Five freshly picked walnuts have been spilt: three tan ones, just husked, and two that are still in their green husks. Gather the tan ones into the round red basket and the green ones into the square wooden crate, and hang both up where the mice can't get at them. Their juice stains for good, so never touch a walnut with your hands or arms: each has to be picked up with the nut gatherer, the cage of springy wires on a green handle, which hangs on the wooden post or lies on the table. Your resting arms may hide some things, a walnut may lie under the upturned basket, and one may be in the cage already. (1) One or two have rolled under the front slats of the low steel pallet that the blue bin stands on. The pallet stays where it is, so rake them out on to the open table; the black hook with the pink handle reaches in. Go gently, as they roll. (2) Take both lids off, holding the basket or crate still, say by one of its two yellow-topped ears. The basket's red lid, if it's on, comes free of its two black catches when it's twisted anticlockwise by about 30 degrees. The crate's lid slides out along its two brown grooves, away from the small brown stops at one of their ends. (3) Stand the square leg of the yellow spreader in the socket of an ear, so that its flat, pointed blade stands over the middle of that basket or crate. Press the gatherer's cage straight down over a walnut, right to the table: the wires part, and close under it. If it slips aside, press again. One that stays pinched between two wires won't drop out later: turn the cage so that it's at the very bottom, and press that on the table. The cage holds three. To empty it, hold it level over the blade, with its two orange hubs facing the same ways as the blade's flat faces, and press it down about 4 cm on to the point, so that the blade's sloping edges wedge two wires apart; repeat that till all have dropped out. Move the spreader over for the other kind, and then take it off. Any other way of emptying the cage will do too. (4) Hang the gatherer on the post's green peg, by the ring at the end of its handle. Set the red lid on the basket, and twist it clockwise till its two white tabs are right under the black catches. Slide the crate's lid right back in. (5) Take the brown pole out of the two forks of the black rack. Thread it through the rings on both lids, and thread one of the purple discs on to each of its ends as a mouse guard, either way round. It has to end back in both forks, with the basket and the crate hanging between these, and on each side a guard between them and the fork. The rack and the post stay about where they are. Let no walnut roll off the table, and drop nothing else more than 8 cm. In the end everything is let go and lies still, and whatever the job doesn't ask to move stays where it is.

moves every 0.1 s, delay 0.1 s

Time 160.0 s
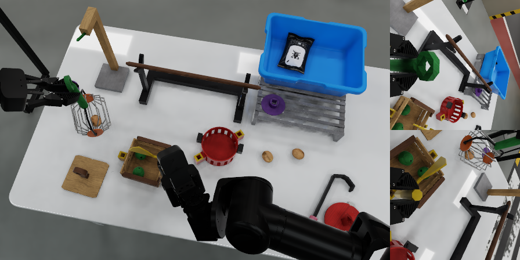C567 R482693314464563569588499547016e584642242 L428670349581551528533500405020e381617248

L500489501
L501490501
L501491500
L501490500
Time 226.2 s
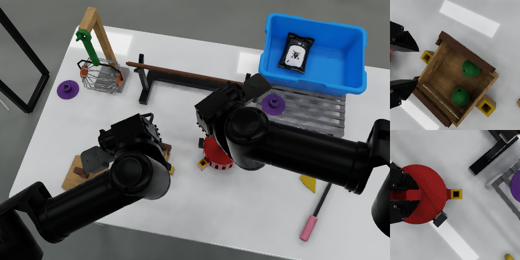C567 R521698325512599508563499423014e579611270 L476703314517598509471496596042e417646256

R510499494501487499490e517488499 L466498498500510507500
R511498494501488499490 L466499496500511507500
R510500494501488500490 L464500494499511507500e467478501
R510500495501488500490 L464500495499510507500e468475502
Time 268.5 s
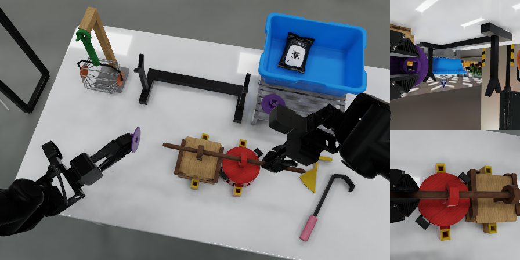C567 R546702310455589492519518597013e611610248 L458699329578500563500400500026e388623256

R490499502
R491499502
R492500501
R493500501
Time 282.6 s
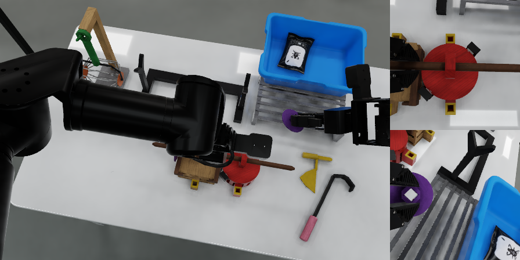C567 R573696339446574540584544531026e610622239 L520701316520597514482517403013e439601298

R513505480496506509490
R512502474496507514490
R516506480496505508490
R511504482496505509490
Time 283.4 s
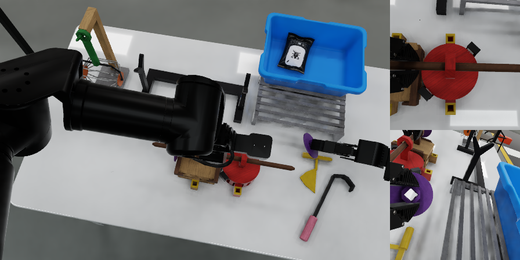C567 R581697322430556544566574510026e616623225 L520701316520597514482517403013e439601298

R503506481494509516490
R496504485495508517490
R495506487494508516490
R493505488494508516490
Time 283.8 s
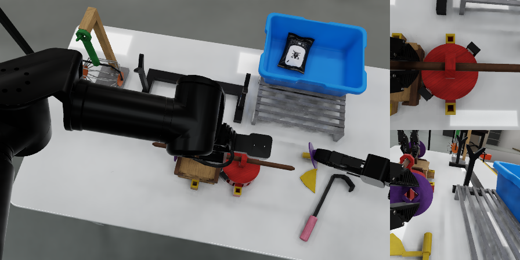C567 R581697316424543549547588496026e615627221 L520701316520597514482517403013e439601298

R492505488494509516490
R492505488494509516490
R492506487494508516490
R493505488494507516490
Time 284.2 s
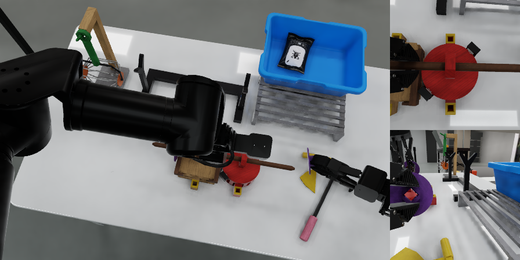C567 R578698312422528555524596485026e613631218 L520701316520597514482517403013e439601298

R494505490495506513490
R495504493496506510490
R497503495498503506490
R497504494498502505490
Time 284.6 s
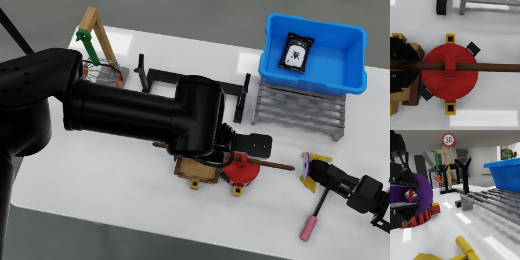C567 R576698309422520560508597479026e610634217 L520701316520597514482517403013e439601298

R496503495497504508490
R494504493496505510490
R495504493497504508490
R497503496499502504490
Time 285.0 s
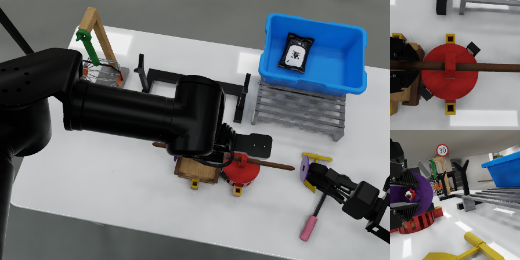C567 R575699307424514564496597475026e609636216 L520701316520597514482517403013e439601298

R498501498
R499501499
R499502499
hold
hold
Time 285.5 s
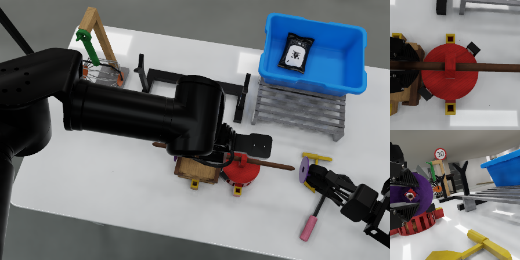C567 R575699307424513564495597475026e608637215 L520701316520597514482517403013e439601298

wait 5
R493501501
R487502503
R484500503
R486499503499500500490
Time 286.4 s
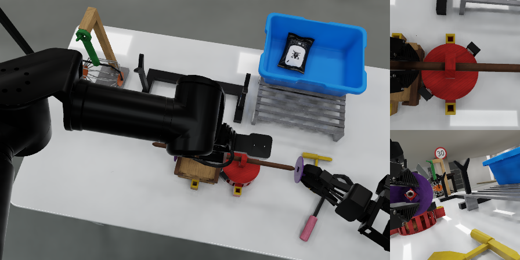C567 R570700308424513564495597474026e607638214 L520701316520597514482517403013e439601298

R486499502
R486499502
R484499502
R483499503
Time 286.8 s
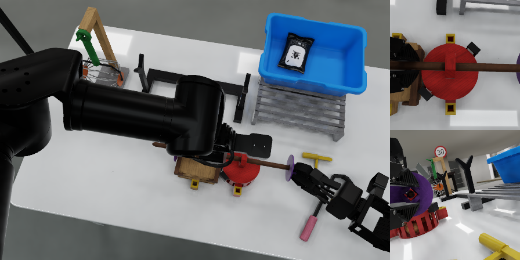C567 R564700309424514564495596474026e605640212 L520701316520597514482517403013e439601298

R480499503
R480499504
R482499503
R490499501
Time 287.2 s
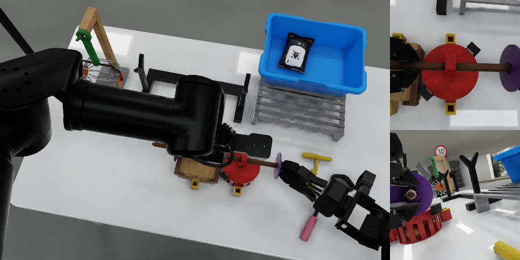C567 R556700310424514564495596474026e603642210 L520701316520597514482517403013e439601298

R492499501
R492499502
R491499501
R493500501
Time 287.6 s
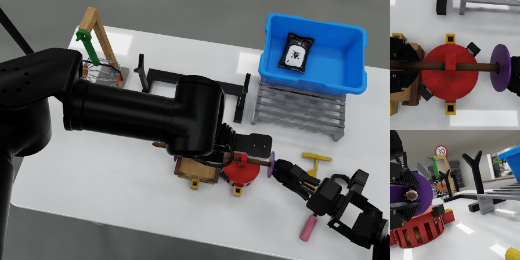C567 R553700311424514564495596474026e602643209 L520701316520597514482517403013e439601298

R493499501
R493499501
R493499501
R496499501
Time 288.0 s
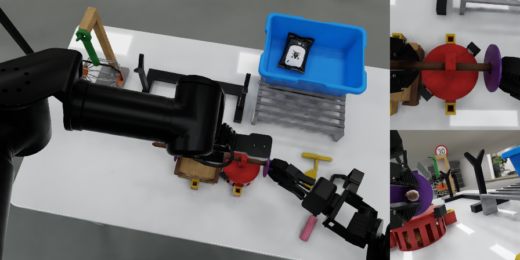C567 R550700311424514564495596474026e601644209 L520701316520597514482517403013e439601298

hold
hold
hold
hold
R500500500500500500522
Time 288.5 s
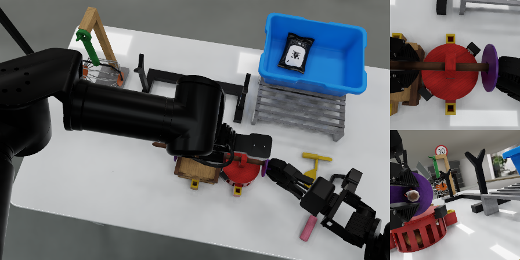C567 R550700311424514564495596474026e601644208 L520701316520597514482517403013e439601298

R500500500500500500522
R500500500500500500518
R500500500500500500507
hold
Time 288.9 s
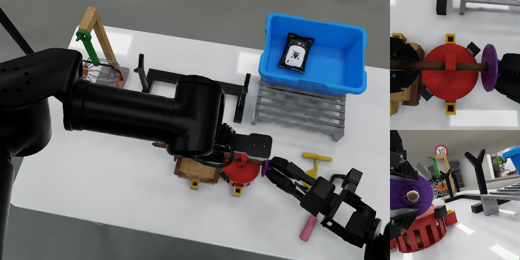C567 R550700311424514564495596474046e601644208 L520701316520597514482517403013e439601298

hold
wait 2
R511498490
R523496481
R521499484
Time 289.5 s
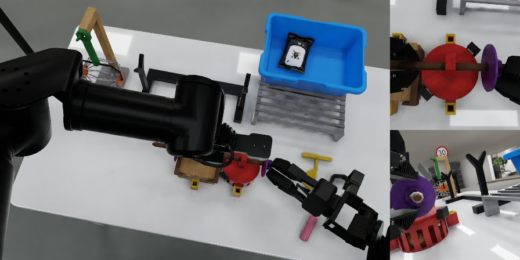C567 R554699308424513564495596474046e603642206 L520701316520597514482517403013e439601298

R520496486
R524492482
R526494484
R525490488 L500499499
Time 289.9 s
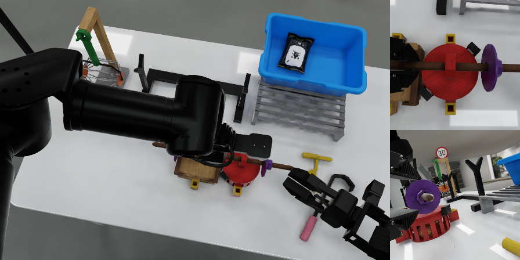C567 R563696302424513564495596474046e608638202 L520701316520597514482517403013e439601298

R528485490 L500497498
R533483492 L499496497
R522489494 L499496499
R522489493 L497492503
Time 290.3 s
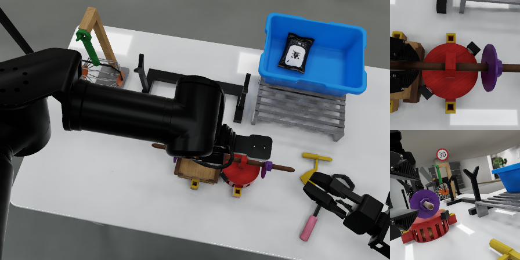C567 R573690299424513564495596474046e613632201 L519701315520597513482517403013e438600298

R527485491 L495487506
R534483491 L493484508
R523489494 L497487507
R510496498 L490484511501501499490
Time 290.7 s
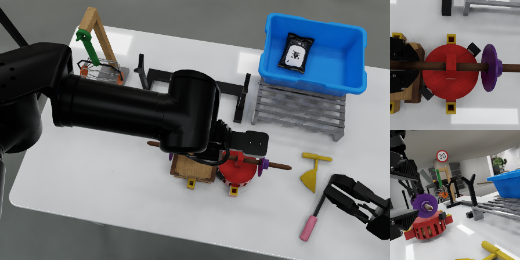C567 R584684295424513564495596474046e617628200 L516697316520597513482516403013e435597298

L480479515
L484484516
L486484514
L481481514501502499490
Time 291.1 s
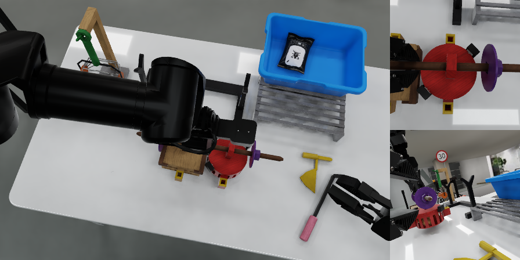C567 R584684295424513564495596474046e617627200 L509691319520597512481515403013e428592298

L486484515
L486484514
L482481516
L486484517
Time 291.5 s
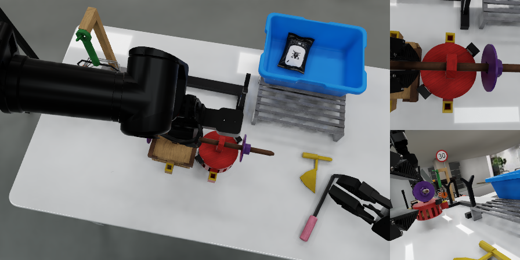C567 R584684295424513564495596474046e618627200 L501685325521597512480516403013e422586297

L490486519
L487484524501502500490
L489486523
L493489526e496498498
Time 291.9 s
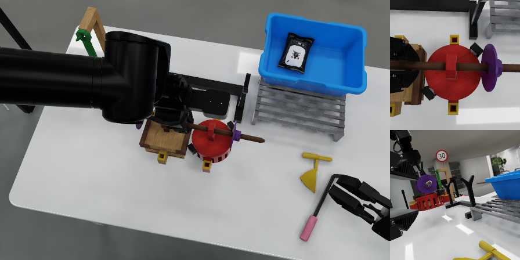C567 R584684295424513564495596474046e618627200 L496680332521597513479517404013e418582295

L495490532e499500500
L496491527
L501494528
L504495534
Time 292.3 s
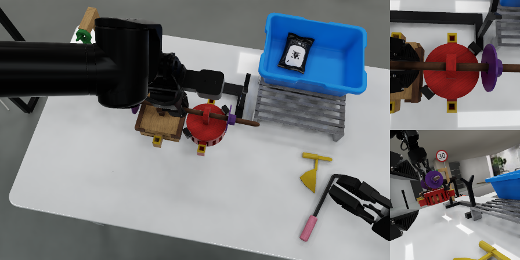C567 R584684295424513564495596474046e618627200 L495678341521597512478516404013e418582296

L502495528
L503497528
L508498533
L506498527
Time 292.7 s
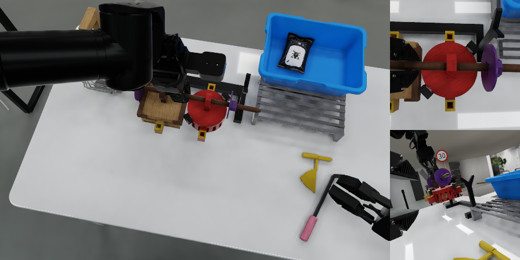C567 R584684295424513564495596474046e618627200 L497678352521597512478516404013e423582297

L504498525
L504499526
L505498527
L502498518
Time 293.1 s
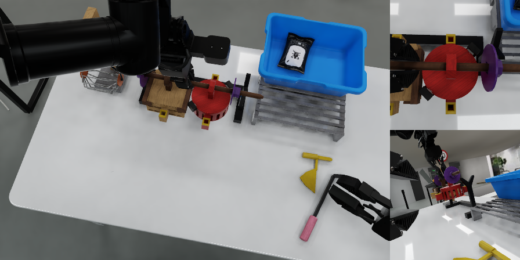C567 R584684295424513564495596474046e618627200 L499678361521597512478517404013e430584299

L502498515
L503498514
L503498515
L502497513
